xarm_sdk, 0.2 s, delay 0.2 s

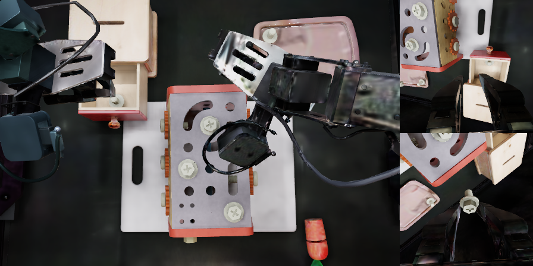R 159 -43 237, 42 35 -83, 29 82 50, 30. L 112 152 234, -15 -28 -95, -6 96 -28, 22. Camera 1 4 698, 12 1 -99, 0 -100 -1
right.set_servo_cartesian([159.2, -42.6, 237.4, 149.3, 14.0, 152.1])
right.set_gripper_position(417)
left.set_servo_cartesian([112.0, 152.4, 234.4, -163.7, -9.3, -178.8])
left.set_gripper_position(311)

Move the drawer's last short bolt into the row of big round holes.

right.set_servo_cartesian([148.3, -42.1, 234.0, 158.3, 16.9, 159.2])
right.set_gripper_position(0)
left.set_servo_cartesian([138.6, 168.8, 182.7, -172.3, -10.7, -178.4])
left.set_gripper_position(308)
